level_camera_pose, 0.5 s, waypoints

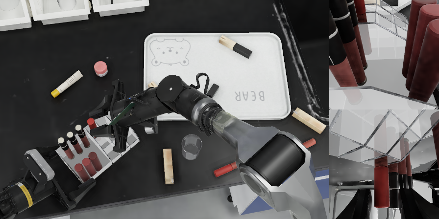R -153 859 356, -82 58 -5, 8 3 -100, 25. L -210 942 280, 68 41 60, 66 -1 -75, 93. Camera 968, 0 91 41, 100 0 0
R462715339418558495508503400025 L447735320568541560566499425093

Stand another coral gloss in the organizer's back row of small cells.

R482710339425566496514510401025 L447735320568541560566499425083
